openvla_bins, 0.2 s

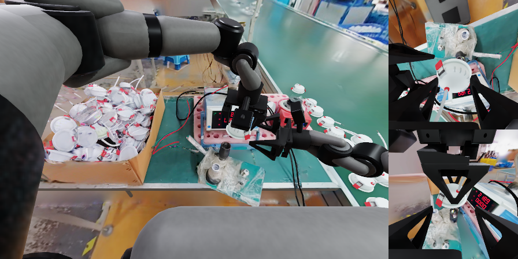R 184 10 478, -92 -14 36, 36 -67 66, 88. L 139 -17 477, 0 70 71, -94 -25 25, 67. Base. Camera 556, 0 -70 -72

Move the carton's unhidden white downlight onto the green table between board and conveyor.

116 126 129 128 127 128 254 128 128 128 128 128 128 127 128 128 128
